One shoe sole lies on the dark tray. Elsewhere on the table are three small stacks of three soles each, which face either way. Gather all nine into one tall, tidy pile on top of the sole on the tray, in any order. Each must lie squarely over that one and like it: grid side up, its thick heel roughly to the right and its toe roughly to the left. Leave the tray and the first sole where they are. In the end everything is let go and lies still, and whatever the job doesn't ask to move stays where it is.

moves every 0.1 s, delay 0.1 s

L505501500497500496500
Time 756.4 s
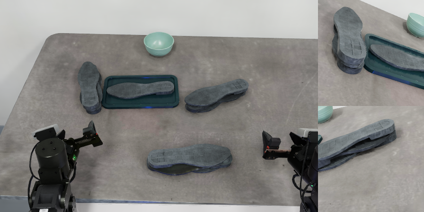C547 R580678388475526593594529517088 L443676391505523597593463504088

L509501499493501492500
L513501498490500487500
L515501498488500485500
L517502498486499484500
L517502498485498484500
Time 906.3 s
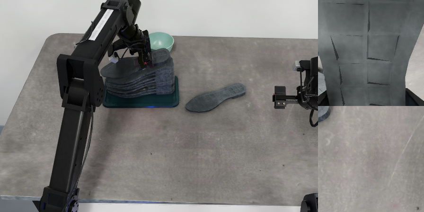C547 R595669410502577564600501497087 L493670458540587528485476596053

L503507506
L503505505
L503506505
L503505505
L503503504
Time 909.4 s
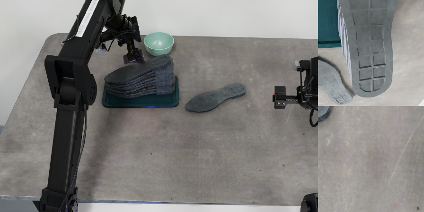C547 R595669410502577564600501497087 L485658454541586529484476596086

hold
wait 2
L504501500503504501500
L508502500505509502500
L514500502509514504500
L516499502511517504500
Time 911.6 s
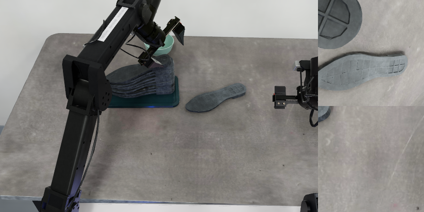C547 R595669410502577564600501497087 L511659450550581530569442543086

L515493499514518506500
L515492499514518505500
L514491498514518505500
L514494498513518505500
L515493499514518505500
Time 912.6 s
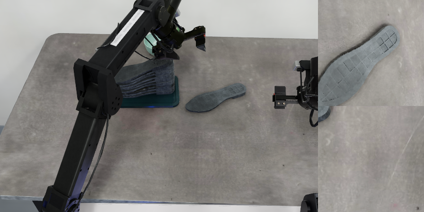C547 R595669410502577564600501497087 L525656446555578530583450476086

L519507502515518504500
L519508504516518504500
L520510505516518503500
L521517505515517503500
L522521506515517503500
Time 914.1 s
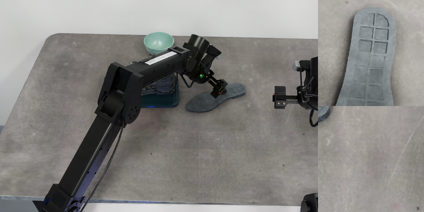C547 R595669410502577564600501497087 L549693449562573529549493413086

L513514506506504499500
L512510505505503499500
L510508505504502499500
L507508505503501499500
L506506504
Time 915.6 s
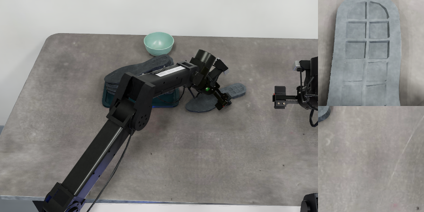C547 R595669410502577564600501497087 L555706451563572530543500410086

L502498502
L502499502
L501499501
hold
hold
hold
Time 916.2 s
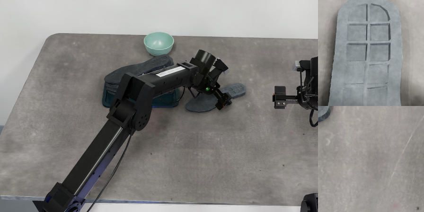C547 R595669410502577564600501497087 L556706452563571530543501410086

hold
L500499500500500499460
L500499500500500499460
L500498500500500499460
L500498500500500500460
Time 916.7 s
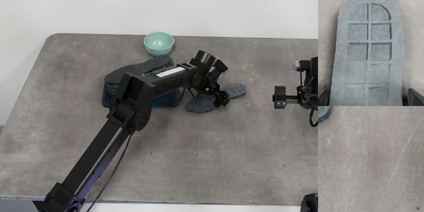C547 R595669410502577564600501497087 L556706452563571530543500410060

L500498500500500500460
L500498500500500500460
L500490501
L500482500
L493468501500503500490
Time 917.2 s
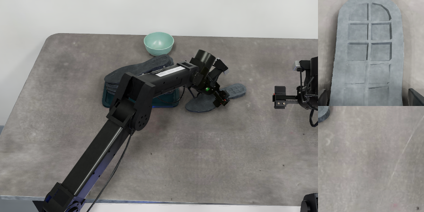C547 R595669410502577564600501497087 L555705451563572530543500410060

L485457503500507500490
L488469502500506499490
L493488501
L499502498
L503504495
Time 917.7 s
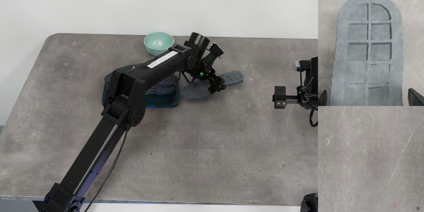C547 R595669410502577564600501497087 L551692453565571527539500408060

L503503497
L502502499
L502501499
hold
hold
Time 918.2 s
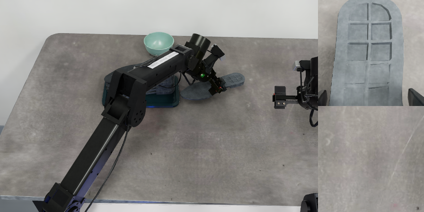C547 R595669410502577564600501497087 L551693452565572526538499407060

hold
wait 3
L496492499
L492484498499501500490
L487472497499502500490
L484463496
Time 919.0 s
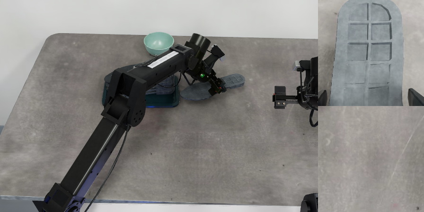C547 R595669410502577564600501497087 L551691451565572524536498407060

L481460495501502500490
L482463493
L481468491499503500490
L481469490498503500490
L481468488498503500490
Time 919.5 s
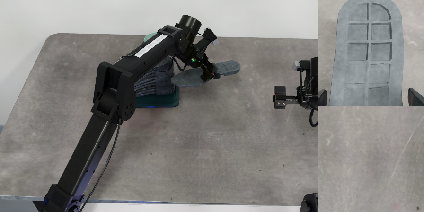C547 R595669410502577564600501497087 L543675449566571522533499406060

L480466488
L480466488500502500490
L479468487500503500490
L477472487499504500490
L475472487499504499490
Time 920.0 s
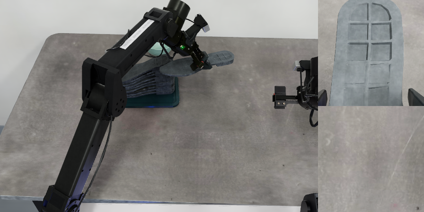C547 R595669410502577564600501497087 L535662445567571520530498405060

L472474489499505498490
L469477490499506497490
L467490498498507496490
L468499504499508495490
L472510511499507495490
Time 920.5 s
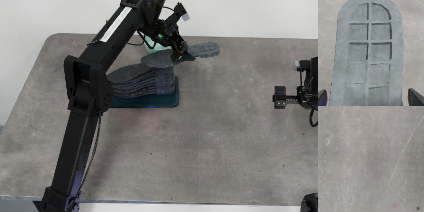C547 R595669410502577564600501497087 L520652443572568513522496403060

L477517513499507495490
L479520514500506494490
L479518513500506493490
L478515514501506492490
L475515514501505492490
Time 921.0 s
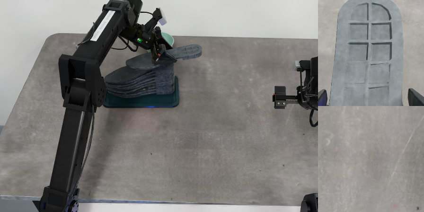C547 R595669410502577564600501497087 L509661451578562507513495401060

L472512510502504491490
L472509509502504490490
L473505508503503490490
L475502505502503491490
L481501502502502492490
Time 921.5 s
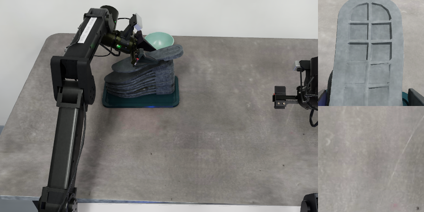C547 R595669410502577564600501497087 L495667458586551507509498400060

L488504500501502493490
L492505501500501495490
L496503501501501496490
L497505500499501497490
L498505499499501497490
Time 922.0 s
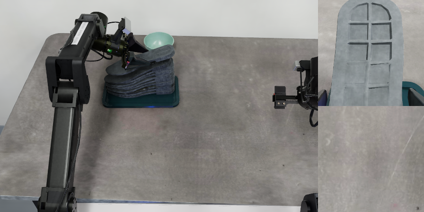C547 R595669410502577564600501497087 L490671460589545507508501400060

L499504499498501497490
L500505499
L501502498
L501501497
L501502497
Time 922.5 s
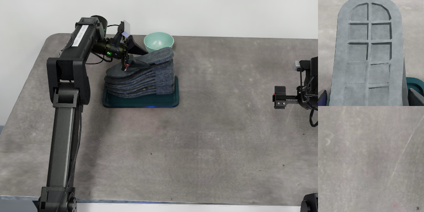C547 R595669410502577564600501497087 L489674461589544507507501400060

L501501497
L501498497
L501497497
L501497497
L500497496
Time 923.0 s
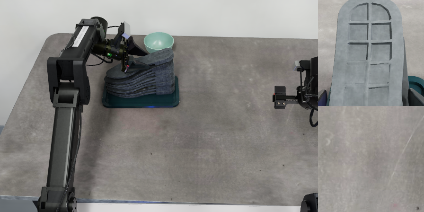C547 R595669410502577564600501497087 L489675461590544507507501400060

L500498497
L500499498
L500498499
hold
hold
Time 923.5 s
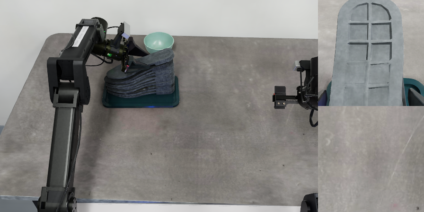C547 R595669410502577564600501497087 L489675461590543506507500400060

L500499500500499500514
hold
hold
L499502501500500502491
L499504500500500502490
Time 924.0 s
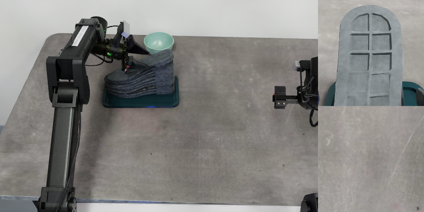C547 R595669410502577564600501497087 L490673461591542506507500400070

L499506499499500502494
L499505500
hold
L500502500
L494501496500500500524
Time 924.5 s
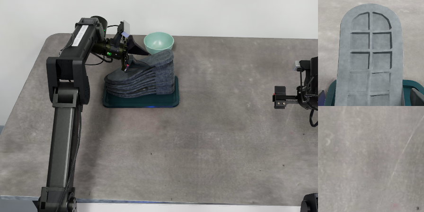C547 R595669410502577564600501497087 L489673461590543506507500400063

L488498492500500500524
L480491487501500500514
L475485484
L473485481
L474486480
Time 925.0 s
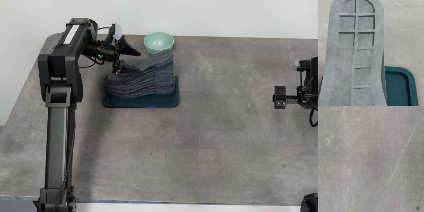C547 R595669410502577564600501497087 L481672456589544506507500400086

L485489487
L488489488
L487490487
L486489486
L489491492
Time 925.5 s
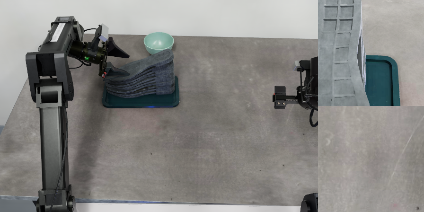C547 R595669410502577564600501497087 L473669449589545506507500400086

L493492493
L494492492
L494491492
L493491494
L494492494
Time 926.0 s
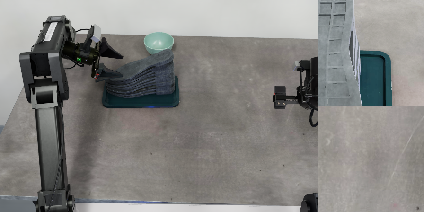C547 R595669410502577564600501497087 L468668446589544506507500400086

L495492494
L495492494
L496493495
L498494497
L500494498
